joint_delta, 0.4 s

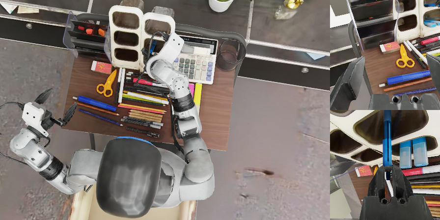R joints -53 7 8 14 104 34 -87, 347 50 134, 44 35 -83, -31 -81 -51, 10. L joints 19 23 72 -37 -16 49 -83, 174 282 170, 90 -33 -28, -34 -94 3, 84. Camera 46 -43 1014, 17 2 -99, 16 -99 1

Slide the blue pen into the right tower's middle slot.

R496498500500498505502490
